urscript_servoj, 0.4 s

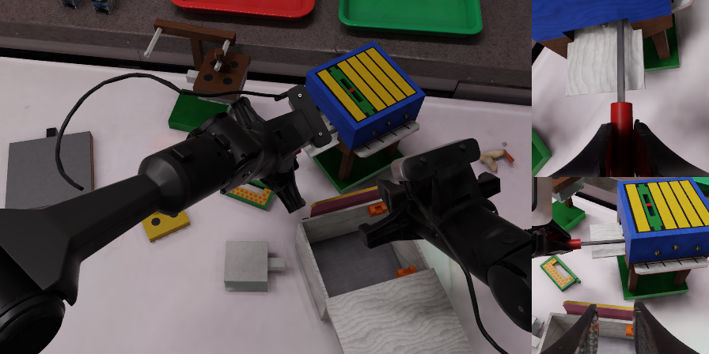R joints 31 74 -46 -4 11 6, 325 -99 222, 71 42 -57, 50 -87 -1, 23. L joints -36 106 -76 11 26 16, 406 34 138, 55 -25 -79, -75 -55 -35, 14. Camera 2 15 752, 51 6 -86, 11 -99 0
servoj([0.5345, 1.2829, -0.7975, -0.0731, 0.1943, 0.0976]) # right
rq_move(195) # right
servoj([-0.6206, 1.8460, -1.3192, 0.1886, 0.4542, 0.2863]) # left
rq_move(219) # left

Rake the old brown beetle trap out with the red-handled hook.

servoj([-0.6483, 1.9269, -1.4605, 0.2034, 0.5203, 0.2460]) # left
rq_move(255) # left
